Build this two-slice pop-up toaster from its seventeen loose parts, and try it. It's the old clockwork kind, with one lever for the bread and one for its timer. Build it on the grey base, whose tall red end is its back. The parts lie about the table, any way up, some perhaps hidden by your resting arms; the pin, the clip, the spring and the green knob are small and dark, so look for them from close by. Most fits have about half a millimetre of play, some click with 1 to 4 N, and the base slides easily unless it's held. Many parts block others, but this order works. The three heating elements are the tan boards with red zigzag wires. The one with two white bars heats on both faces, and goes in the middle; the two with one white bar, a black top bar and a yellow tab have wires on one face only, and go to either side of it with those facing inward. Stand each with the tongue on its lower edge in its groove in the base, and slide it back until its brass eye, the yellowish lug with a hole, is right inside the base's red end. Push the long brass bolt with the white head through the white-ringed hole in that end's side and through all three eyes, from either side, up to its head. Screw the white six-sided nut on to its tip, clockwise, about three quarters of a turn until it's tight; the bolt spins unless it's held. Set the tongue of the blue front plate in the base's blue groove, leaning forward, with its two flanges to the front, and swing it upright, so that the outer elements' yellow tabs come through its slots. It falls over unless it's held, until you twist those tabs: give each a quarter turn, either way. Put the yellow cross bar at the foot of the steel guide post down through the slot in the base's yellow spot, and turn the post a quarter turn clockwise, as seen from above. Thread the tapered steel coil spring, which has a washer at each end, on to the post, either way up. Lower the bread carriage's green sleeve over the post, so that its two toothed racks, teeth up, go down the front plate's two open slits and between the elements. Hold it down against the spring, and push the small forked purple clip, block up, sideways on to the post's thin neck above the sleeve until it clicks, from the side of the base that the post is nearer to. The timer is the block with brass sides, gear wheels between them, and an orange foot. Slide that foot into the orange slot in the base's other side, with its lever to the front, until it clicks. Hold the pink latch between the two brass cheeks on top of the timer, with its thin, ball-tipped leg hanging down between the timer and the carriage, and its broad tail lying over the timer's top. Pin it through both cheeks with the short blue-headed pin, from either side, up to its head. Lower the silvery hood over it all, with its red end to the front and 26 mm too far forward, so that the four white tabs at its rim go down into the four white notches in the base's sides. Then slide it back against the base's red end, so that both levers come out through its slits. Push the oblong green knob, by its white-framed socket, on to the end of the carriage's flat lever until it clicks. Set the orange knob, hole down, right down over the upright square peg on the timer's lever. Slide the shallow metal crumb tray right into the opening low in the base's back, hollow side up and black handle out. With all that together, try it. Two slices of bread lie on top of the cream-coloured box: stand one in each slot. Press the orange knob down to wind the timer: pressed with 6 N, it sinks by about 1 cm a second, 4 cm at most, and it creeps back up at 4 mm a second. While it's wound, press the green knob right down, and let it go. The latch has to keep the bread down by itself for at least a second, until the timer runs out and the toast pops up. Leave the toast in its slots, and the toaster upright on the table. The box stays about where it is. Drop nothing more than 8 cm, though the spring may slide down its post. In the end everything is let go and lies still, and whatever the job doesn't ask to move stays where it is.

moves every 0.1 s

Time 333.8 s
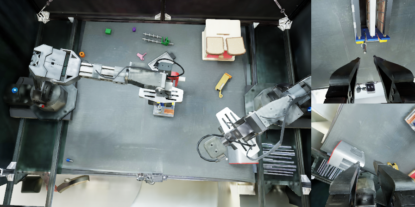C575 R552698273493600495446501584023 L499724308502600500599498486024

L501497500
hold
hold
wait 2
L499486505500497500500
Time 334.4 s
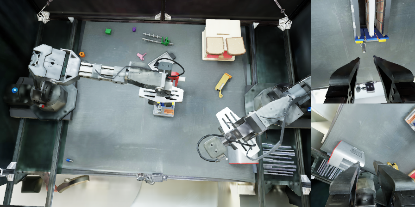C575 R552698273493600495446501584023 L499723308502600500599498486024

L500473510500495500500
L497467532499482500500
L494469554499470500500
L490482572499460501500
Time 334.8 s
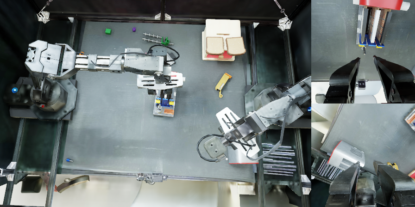C575 R552698273493600495446501584023 L498713319502600500600498509024

L487493580499456501500
L490507580499455501526
L492517579499456502526
L497526577498459502515
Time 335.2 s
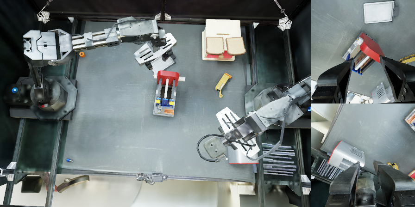C575 R552698273493600495446501584023 L497712348504600501580497560049

L502533576498461502500
L507538574498464502500
L509541573498466501500
L507545569499469501500
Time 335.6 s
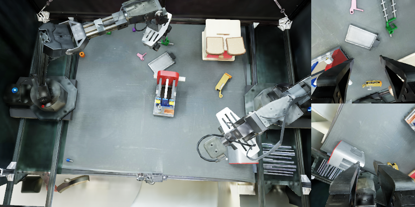C575 R552698273493600495446501584023 L499722374504600501547497588049

L503547566499471501500
L499550556498475501500
L496552548498479502500
L495551534498484502500
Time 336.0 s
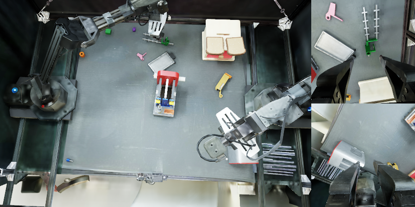C575 R552698273493600495446501584023 L500737394503600501520498598049

L495549524498488502500
L496542513498493502500
L496538505498496503500
L496527501498497502500
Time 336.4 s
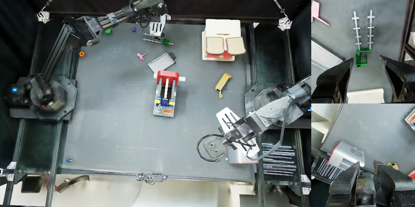C575 R552698273493600495446501584023 L500747399503600501512498599049

L495518498498498502500
L495514498498498502500
L495513498498498503500
L495512498498498503500
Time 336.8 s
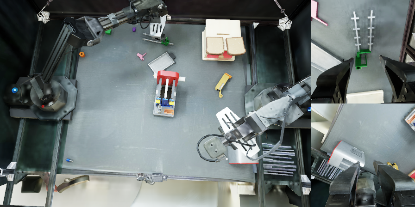C575 R552698273493600495446501584023 L500748399503600502512498599049

L495512498498499502500
L495511499498499502500
L495510499498499502500
L494511498498499502500
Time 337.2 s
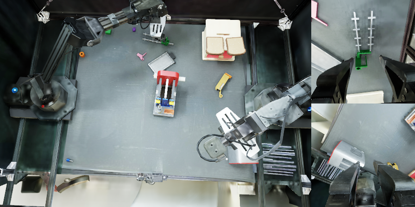C575 R552698273493600495446501584023 L500749399503600501512498599049

L495511498498499502500
L495510498498499502500
L495510498498499502500
L495510498498499502500
L495510498498499502500
L495510498498499502500
L495510498498499502500
L496509499498499502500
L497506499
L499504499
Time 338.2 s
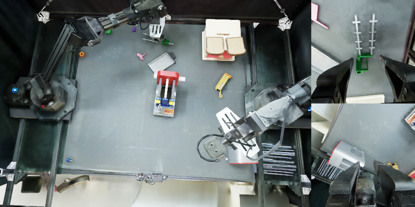C575 R552698273493600495446501584023 L499751399502600500511500599049

L500502499
L499502500
L500502500
hold
L500503500
L499505500
L500507500
L500508500
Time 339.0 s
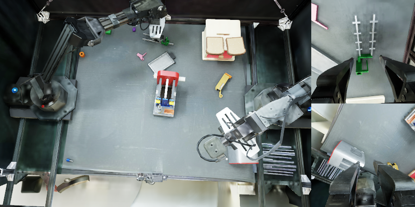C575 R552698273493600495446501584023 L499752399501600500511500599049

L499509499
L499508499
L499509499
L499508499
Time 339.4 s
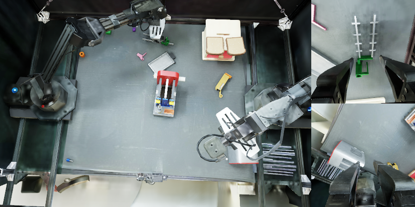C575 R552698273493600495446501584023 L499754399502600500511500599049

L499506499
L499504499
L499504499
L499503499
L499503499
L499503499
L499503500
L499503500
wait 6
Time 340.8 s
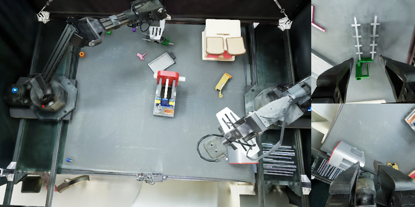C575 R552698273493600495446501584023 L498755399501600500511500599049

hold
L500502500
L501503499
L500506499
L500507499
L500504500
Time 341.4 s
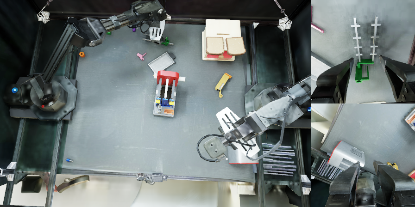C575 R552698273493600495446501584023 L498757399501600500511500599049

L500505499
L499506500
L500504499
L500504499
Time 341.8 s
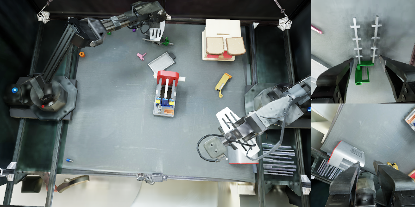C575 R552698273493600495446501584023 L499758399501600500511500599049

L500504499
L500503499
hold
hold
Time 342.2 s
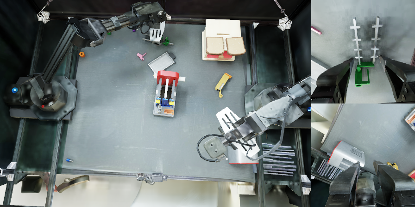C575 R552698273493600495446501584023 L499759399501600500511500599049

hold
hold
L499500500500500500460
L499500500500500500460
L499500499500500500464
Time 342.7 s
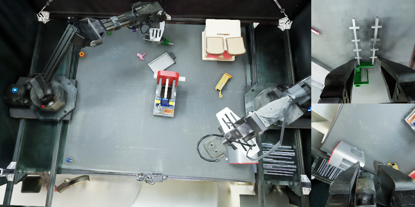C575 R552698273493600495446501584023 L499759399501600500511500599033

L500500498500500500467
L500499498499500500467
L500500498499500501467
hold
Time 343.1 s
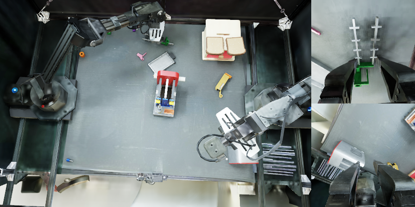C575 R552698273493600495446501584023 L498759399501600500511500599033

hold
hold
hold
hold
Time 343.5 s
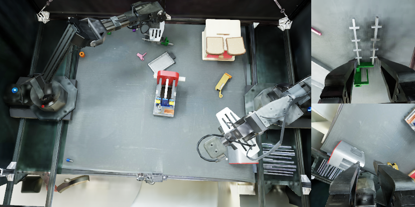C575 R552698273493600495446501584023 L498759399500600499511500599033

hold
L502499499
hold
R486496506504501506500 L502485498500501499490
R471492511509501513500 L503470496
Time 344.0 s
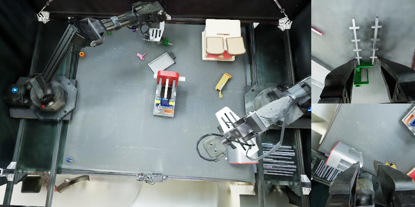C575 R551698274491600496446498584023 L498759399500600499511501599033

R449483515515501523500 L506448485497505496490
R436475517519501529500 L509428475496509493490
R430465516520501533500 L511416461495514490490
R428458515519500535500 L510416451493517488490
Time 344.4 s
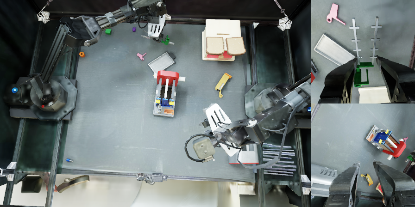C575 R529689281457588520454460580023 L499740389504599491521508597033

R434457511517499532516 L506424441491519487490
R440459508516499529516 L501431437490520488490
R449470505513498523509 L498437433490521486490
R455478504510498519500 L496440430489523485490
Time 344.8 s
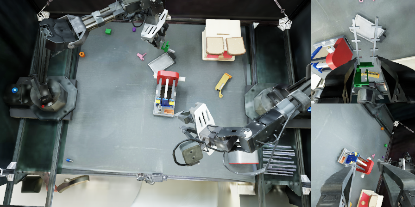C575 R511678284434568532467436569039 L500721371512597478542515589033

R466490505506499512500 L497447426488525483490
R473499508504500507500 L497454423487526483490
R483501509502501504500 L499461419486527481490
R490498508500502503500 L500466416486528479490
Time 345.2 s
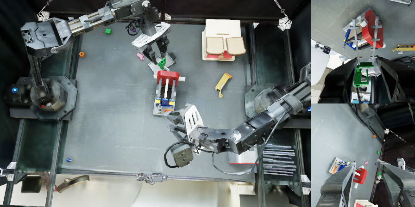C575 R502678284427559534471428564039 L498706342521587455574516565033

R496497505 L501470417485527476490
R497497505 L503474417484526475490
R497498505 L503478424484522476490
R497498505 L503481431485518477490
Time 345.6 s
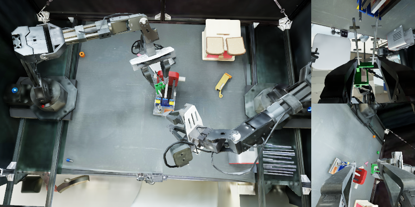C575 R501678285427559534472428564039 L499699315525570433593502536033

R497496505 L503485442488513480490
R498497504 L502487450489510482490
R498498502 L501489462491507486490
R499498502 L501490471493505489490
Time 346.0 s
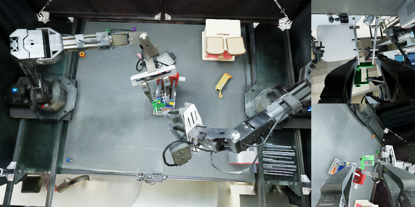C575 R501678285427559535473428564039 L500697300527557422596489525033

R499497502 L500491484496503493490
R499497502 L499492491498501496490
R499497501 L498494496
R499497502 L498494497
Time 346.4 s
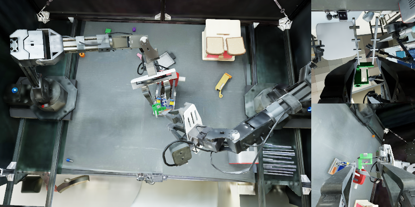C575 R501678285427559535473428564039 L501697297527554420596486523033

R499498502 L498493497
R499497501 L498492497
R499497501 L498493497
R499497501 L499494497
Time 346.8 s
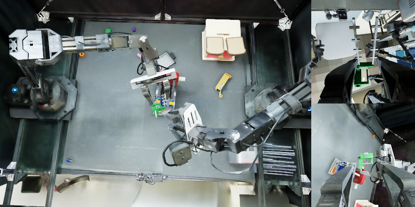C575 R501678285427559535473428564039 L500696297528553420596485524033

R499497502 L499496497
R499497501 L499496497
R499498502 L499496497
R499498501 L499495497
R499498501 L499496497
L499496498
L499496498
L499496498
L499497498
L499497498
L499497498
L499497498
L499497498
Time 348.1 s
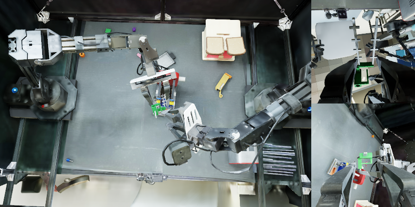C575 R501677286427558535474428564039 L500696296528553420596485524033

L500498499
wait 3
R498501500500499499500
R496501501
R494503502
